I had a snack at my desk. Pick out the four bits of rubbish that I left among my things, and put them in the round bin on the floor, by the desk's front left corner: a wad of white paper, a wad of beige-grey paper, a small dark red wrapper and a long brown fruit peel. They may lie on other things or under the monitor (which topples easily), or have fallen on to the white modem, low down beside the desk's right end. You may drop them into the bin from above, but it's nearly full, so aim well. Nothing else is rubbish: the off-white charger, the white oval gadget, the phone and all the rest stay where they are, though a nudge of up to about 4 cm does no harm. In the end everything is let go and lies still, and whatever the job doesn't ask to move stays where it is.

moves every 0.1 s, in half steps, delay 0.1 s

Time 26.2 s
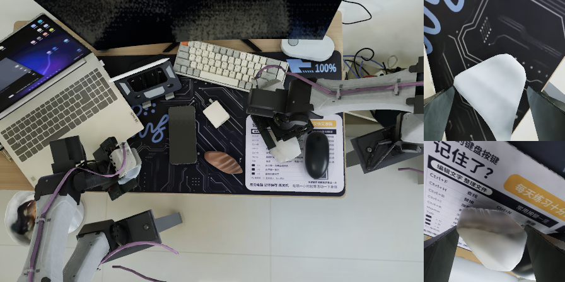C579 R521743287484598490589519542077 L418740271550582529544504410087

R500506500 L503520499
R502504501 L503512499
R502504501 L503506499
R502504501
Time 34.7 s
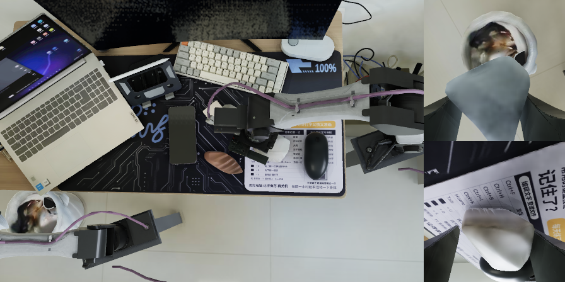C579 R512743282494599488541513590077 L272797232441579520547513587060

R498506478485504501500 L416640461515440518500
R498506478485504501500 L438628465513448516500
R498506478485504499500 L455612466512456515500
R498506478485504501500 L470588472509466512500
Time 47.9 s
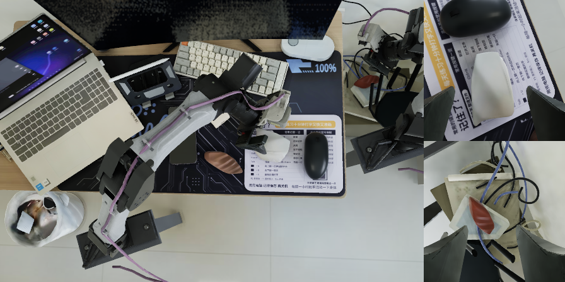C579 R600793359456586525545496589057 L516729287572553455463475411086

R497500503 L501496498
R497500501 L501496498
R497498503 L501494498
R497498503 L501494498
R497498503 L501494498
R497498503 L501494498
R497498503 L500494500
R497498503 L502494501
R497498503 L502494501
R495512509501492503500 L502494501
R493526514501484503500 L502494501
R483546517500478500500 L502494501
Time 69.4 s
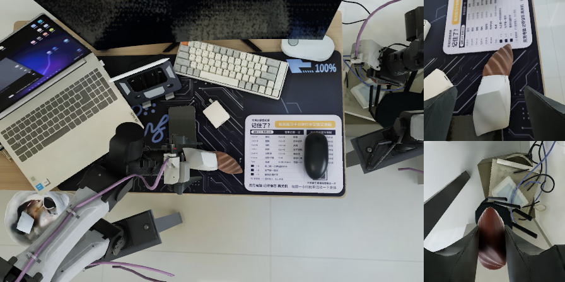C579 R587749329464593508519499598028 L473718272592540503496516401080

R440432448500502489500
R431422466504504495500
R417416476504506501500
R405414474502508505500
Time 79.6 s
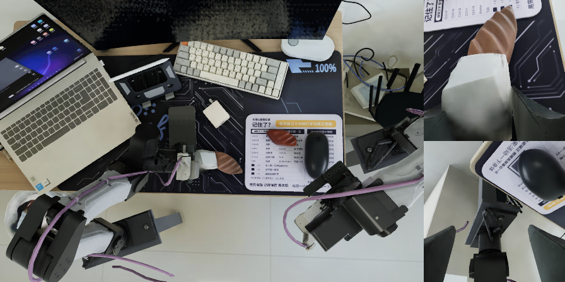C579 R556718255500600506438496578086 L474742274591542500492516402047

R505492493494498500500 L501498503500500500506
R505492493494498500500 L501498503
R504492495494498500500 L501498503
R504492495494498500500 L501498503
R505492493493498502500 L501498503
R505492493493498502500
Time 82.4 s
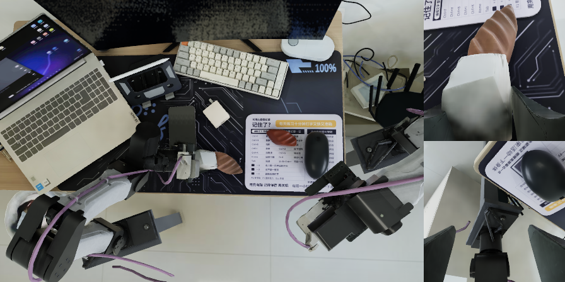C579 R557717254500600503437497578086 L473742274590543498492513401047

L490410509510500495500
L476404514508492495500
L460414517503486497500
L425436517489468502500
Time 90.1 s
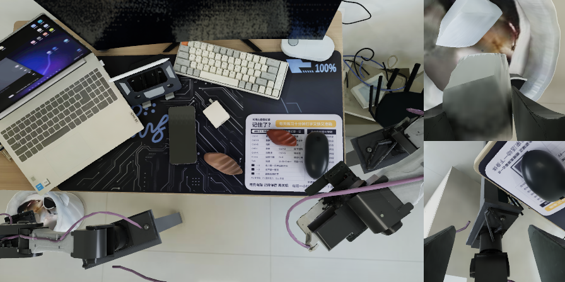C579 R557717254500600503437498578086 L276853227442580513484473595047

L519506477495494496500
L500492483494496500500
L488484487494496504500
L484482490494496504528
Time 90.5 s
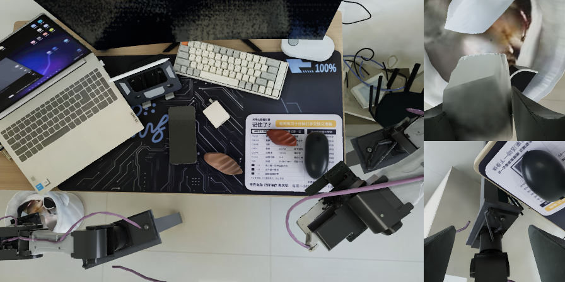C579 R557717254500600503437498578086 L280856225444582512481474595047

L485482488495496502528
L483482489494496504518
L483480489494496504500
L483480489494496504500
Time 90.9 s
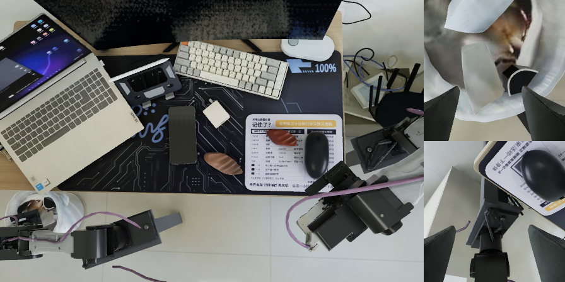C579 R557717254500600503437498578086 L281856225444582512481474595075

L483482489494496504500
L481480489494496504500
L481480489494496504500
L481480489494496504500
L481480489494496504500
L481480489494496504500
L482480491496498505500
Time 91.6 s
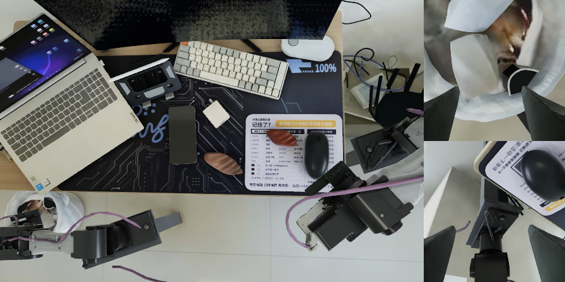C579 R557717254500600503437498578086 L281856225444582512481474595075

L481482493
L485486494
L491492495
L493492495
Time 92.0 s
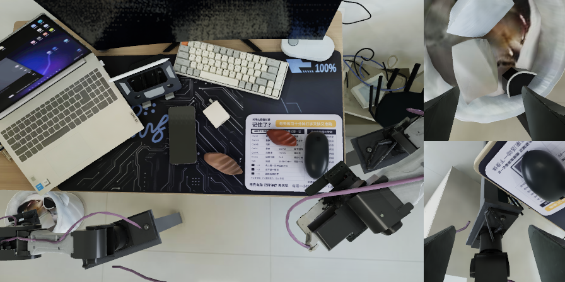C579 R557717254500600503437498578086 L279855224443581511481474595075

L493492495
L493494495
L492494497
L494494498
L494494498
L494494498
L494494498
L494494498
L494494498
L494494498
L494496498
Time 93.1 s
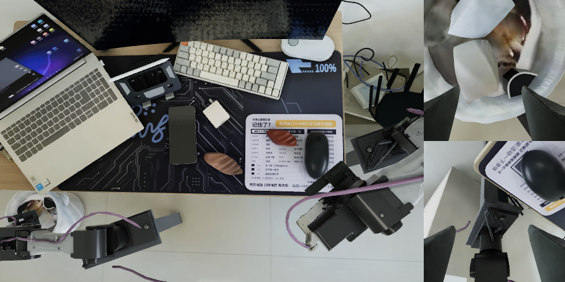C579 R557717254500600503437498578086 L279855224443581510481475595075

L496498499
hold
hold
L506484502501506492513
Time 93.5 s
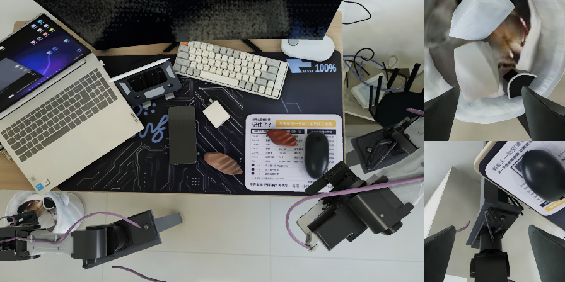C579 R557717254500600503437498578086 L279854224442581510481475595075

L512468502501514485513
L524428505504528478508
L530398507507538475500
L545366512512548473500
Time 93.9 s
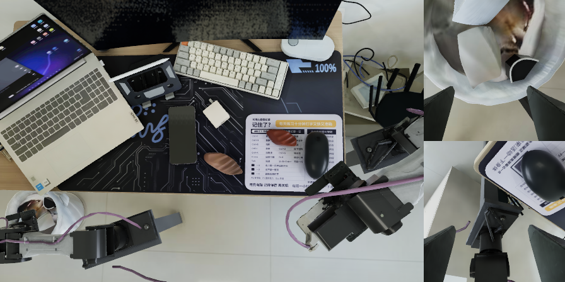C579 R557717254500600503437498578086 L283848223454588513484478596087

L553352517516554474500
L566348522519556477500
L572354524521556482500
L580360525523554485500
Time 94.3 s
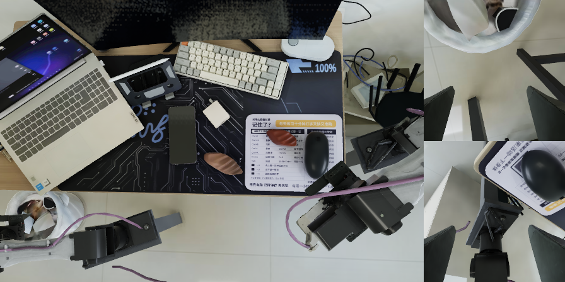C579 R557717254500600503437498578086 L293822223476593527502473596087

L584362527524552487500
L585362529524550492500
L583360528524548494500
L584362531525546496500
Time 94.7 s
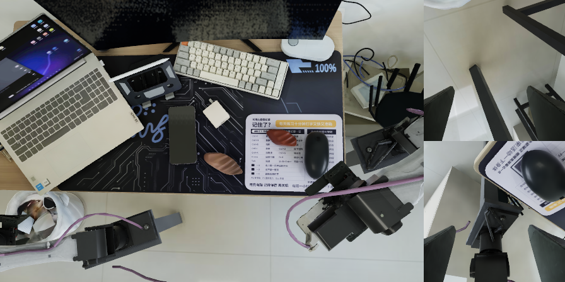C579 R557717254500600503437498578086 L307797225495592539521463591087

L586364532525546496500
L591368536526544499500
L594372539525544501500
L598376547525546501500
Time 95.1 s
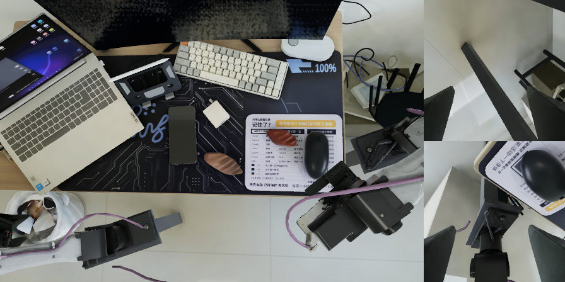C579 R557717254500600503437498578086 L323773228510588546538454580087

L600380552525546501500
L606386560525550503500
L610392566525552503500
L616400573525554503500
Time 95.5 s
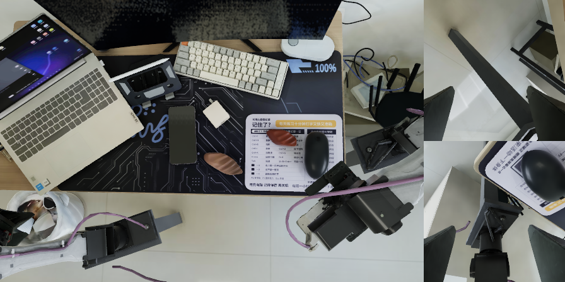C579 R557717254500600503437498578086 L340751233523584550554446565087

L617406575526556503500
L626418580527560501500
L628426586528564500500
L634440588529568498500
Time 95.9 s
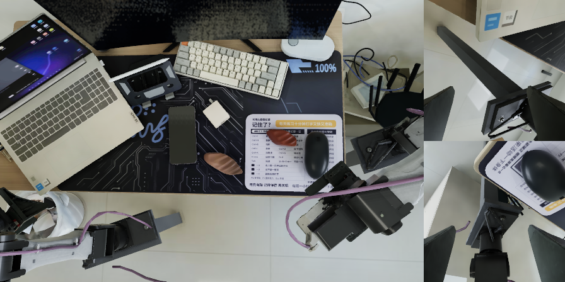C579 R557717254500600503437498578086 L361733244537580548572443540087

L638448589529568496500
L640460583528568493500
L639466579526568493500
L639474568526568488500
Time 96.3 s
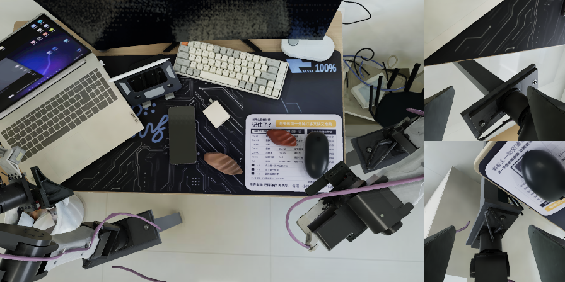C579 R557717254500600503437498578086 L382725256553576537582443500087

L640476560523566485500
L639480551521564482500
L640482543520564482500
L638484536520564482500
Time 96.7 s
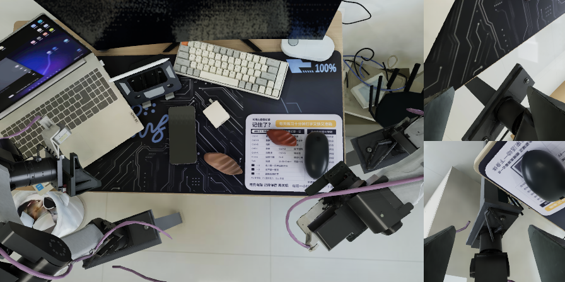C579 R557717254500600503437498578086 L404721265566573519573444460087

L637486533520564480500
L637486527518562479500
L637484523518562479500
L637484521518562479500
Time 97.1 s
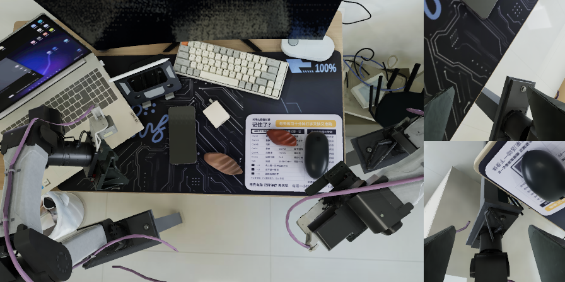C579 R557717254500600503437498578086 L425720269572569499547450428087

L637484523520560482500
L636488518520560482500
L636490512519560483500
L638494508521560484500
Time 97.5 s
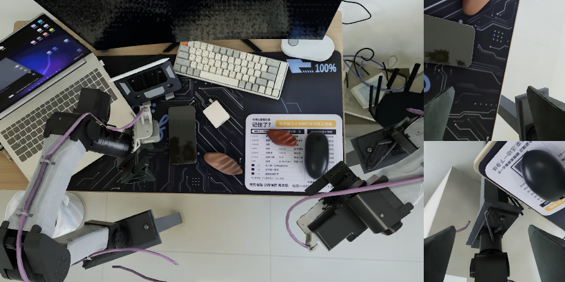C579 R557717254500600503437498578086 L445719272571568482513463408087

L638500506523560483500
L632506500523556483500
L627510496523552485500
L613518493519546488500
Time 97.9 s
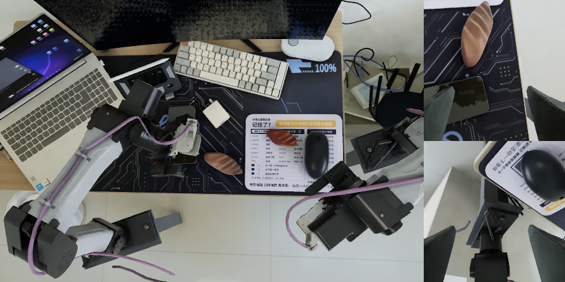C579 R557717254500600503437498578086 L467719274568568471479481404087

L603526493519540490500
L573544493513528494500
L552558491506520496500
L527562491498512499500
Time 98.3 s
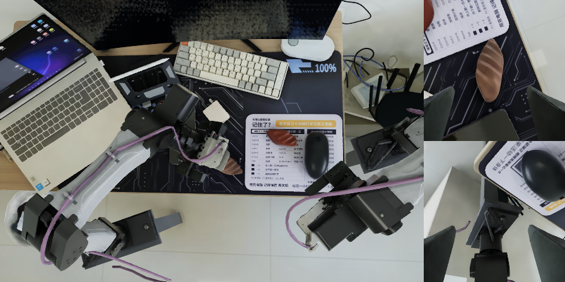C579 R557717254500600503437498578086 L482721274566568468459498409087

L509570482490508505500
L503556480487506506500
L505540481488504504500
L507528481488504504500
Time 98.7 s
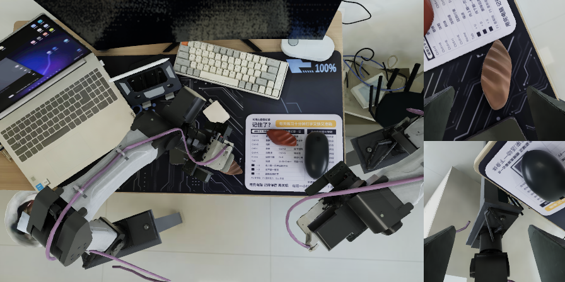C579 R557717254500600503437498578086 L483727275566568468457500410087

L505528481488504504500
L505526481488504504500
L505526481488504504500
L505526481488504504500
L505526481488504504500
L505526481488504504500
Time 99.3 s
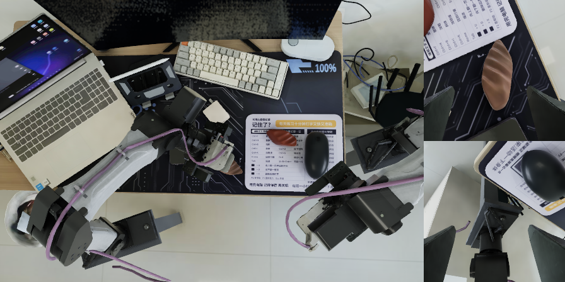C579 R557717254500600503437498578086 L484727275566569468456500410087

L504522482489502502500
L502512488491502501500
L503504492494500498500
L505500493
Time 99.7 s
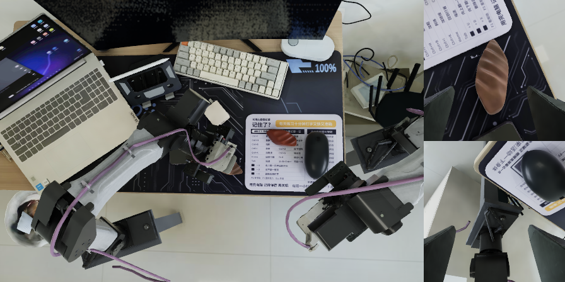C579 R557717254500600503437498578086 L484730273563569466456496411087

L505498493
L504498495
L506496496
L504496495
L506496496
L506496496
L506496496
L506496496
L504496495
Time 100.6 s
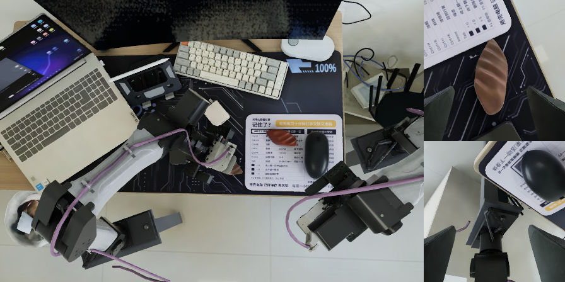C579 R557717254500600503437498578086 L483731273563569465456496411087

L504498495
L503498497
hold
hold
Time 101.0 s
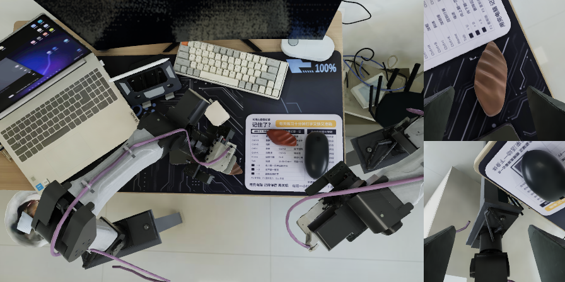C579 R557717254500600503437498578086 L484730273564568465455496411087

L505516498
L508532496498502499500
L503550492
L499556491494500504500
L496550492
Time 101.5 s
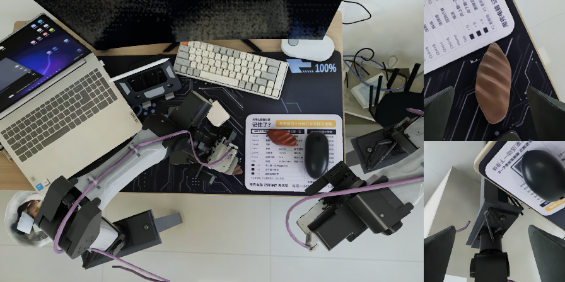C579 R557717254500600503437498578086 L485735273565568465455497411087

L498544495
L498534495
L498530495
L497518497
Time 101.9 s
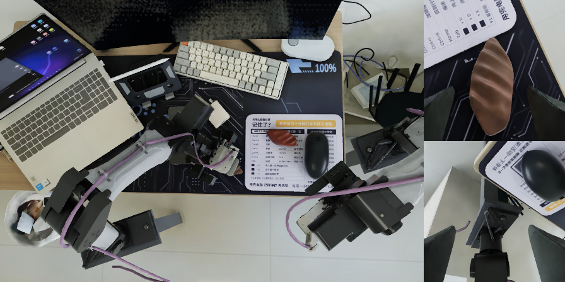C579 R557717254500600503437498578086 L485742272564568464454496411087

L497510497
L498506499
L498504499
L498504499
L498504499
L498504499
L498504499
L498504499
L498504499
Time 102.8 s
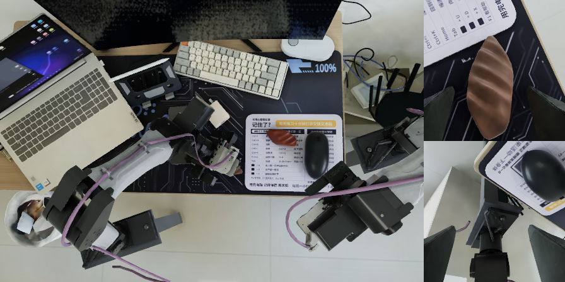C579 R557717254500600503437498578086 L485743272564568464455495411087

hold
hold
L500500500500500500495
L500500500500500500495
L500500500500500500492
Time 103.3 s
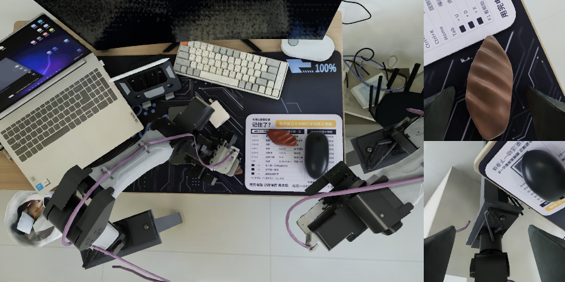C579 R557717254500600503437498578086 L485744272564568463455494411084

L500500500500500500492
L500500500500500500492
L500500500500500500492
L500500500500500500492
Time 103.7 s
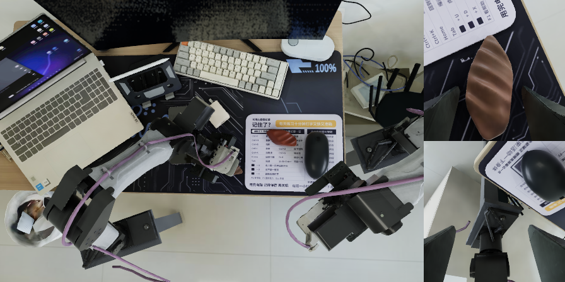C579 R557717254500600503437498578086 L485744272564568463455494411073

L500500500500500500492
L500500500500500500492
L500500500500500500492
L500500500500500500492
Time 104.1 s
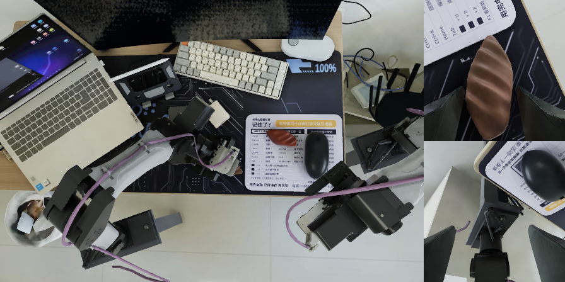C579 R557717254500600503437498578086 L485744272564568463455494411061

L500500500500500500492
L500500500500500500492
L500500500500500500492
L500500500500500500492
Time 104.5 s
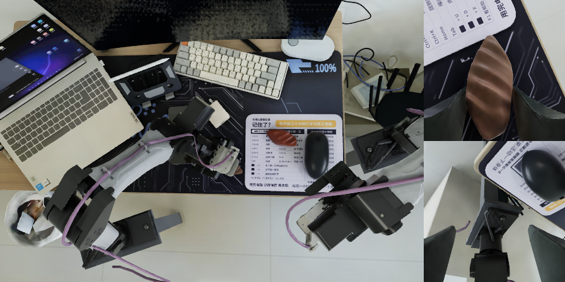C579 R557717254500600503437498578086 L485744272564568463455494411050

L500500500500500500492
L500500500500500500492
L500500500500500500492
L500500500500500500492
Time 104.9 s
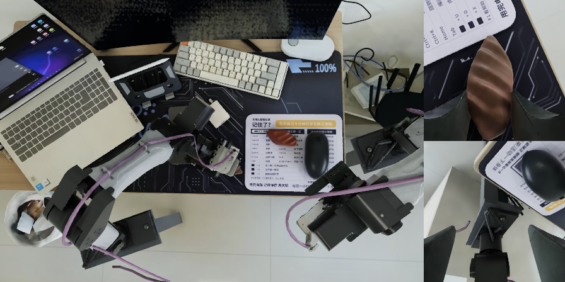C579 R557717254500600503437498578086 L485744271564568463455494411040

L500500500500500500492
L500500500500500500495
L500500500500500500495
L500500500500500500506
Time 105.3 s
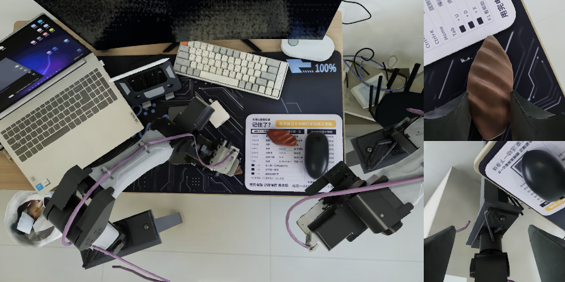C579 R557717254500600503437498578086 L485744271564568463455494411038

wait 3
L496478500
L494456500
L488428504
L490400516508498495500
L466390530510484495500
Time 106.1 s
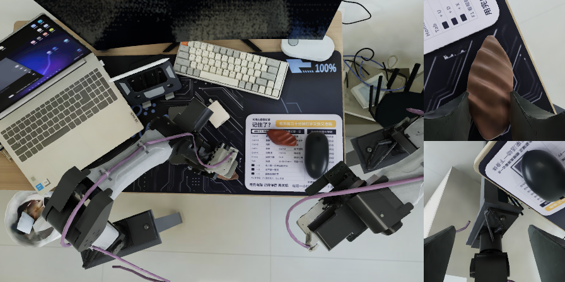C579 R557717254500600503437498578086 L481741268560568458455485412038

L433396537506470500500
L390418532497452509500
L365438525492442516500
L350458513489434519500
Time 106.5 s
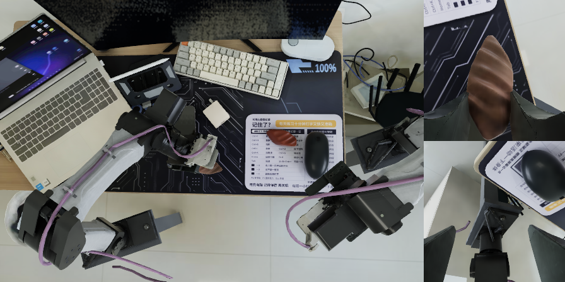C579 R557717254500600503437498578086 L469727271565569467472481406038

L347472504490430522500
L349480498492430523500
L351484494493428525500
L355488489497428525500
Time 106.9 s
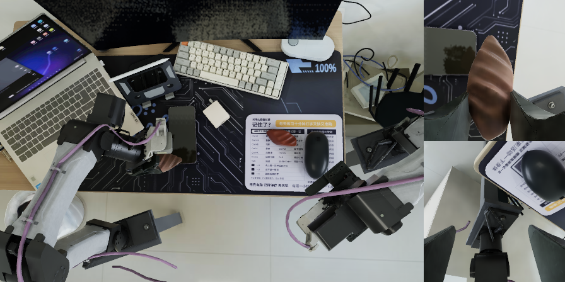C579 R557717254500600503437498578086 L444723271566574487513471405038

L356490485499428527500
L358492480500428528500
L362496477500430528500
L365498472500430528500
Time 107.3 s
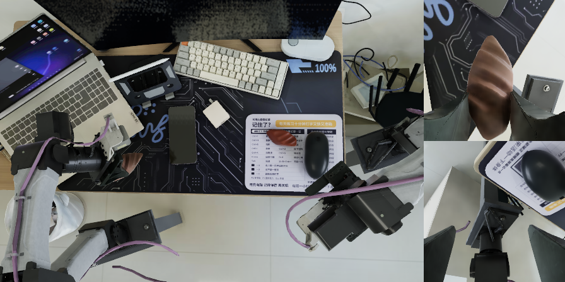C579 R557717254500600503437498578086 L420721270558581513555473421038

L369498467500430528500
L373498462499430527500
L375498458497430526500
L374500454497428526500
